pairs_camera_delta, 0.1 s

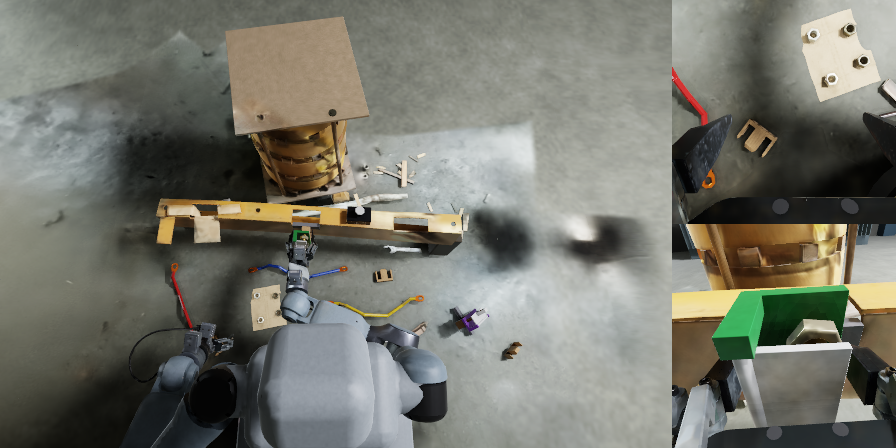R -124 28 1310, 3 -81 58, 100 4 0, 69. L -416 387 1252, 5 -8 100, 99 13 -4, 101. Camera 1546, 1 -36 -93

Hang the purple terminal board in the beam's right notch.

R: position x=+0 y=+1 z=+1 rotation rx=-0.1 ry=+0.0 rz=+0.1 grip=+4 | L: position x=+0 y=+0 z=+0
